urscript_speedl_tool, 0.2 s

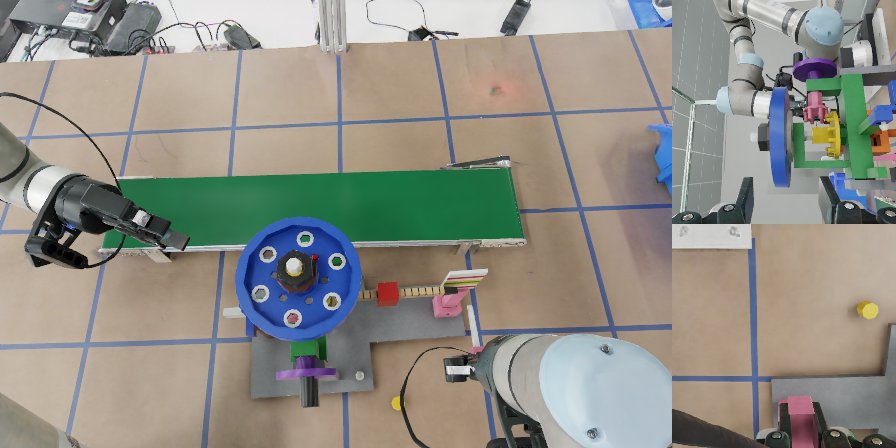R 168 621 67, -1 98 18, -100 0 -6, 16. L -243 518 219, 92 -10 -38, 11 99 1, 48. Camera 807, -4 91 41, 100 5 0

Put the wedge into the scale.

speedl(in_tool([0.019, -0.003, 0.218, 0.00, 0.00, 0.00]), a=5) # right
rq_move(255) # right
speedl(in_tool([0.000, 0.000, 0.000, 0.00, 0.00, 0.00]), a=5) # left
rq_move(114) # left
